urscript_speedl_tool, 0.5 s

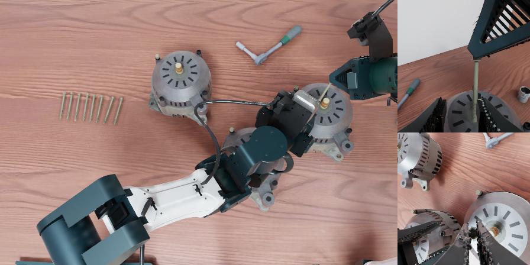R 203 683 356, -57 73 37, 82 45 36, 8. L 152 711 322, 62 17 77, 78 0 -63, 24. Camera 921, -6 93 35, 100 7 0

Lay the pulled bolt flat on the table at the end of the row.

speedl(in_tool([0.012, -0.002, 0.014, 0.02, -0.02, 0.03]), a=5) # right
rq_move(246) # right
speedl(in_tool([0.003, 0.000, 0.006, 0.00, 0.04, 0.01]), a=5) # left
rq_move(191) # left
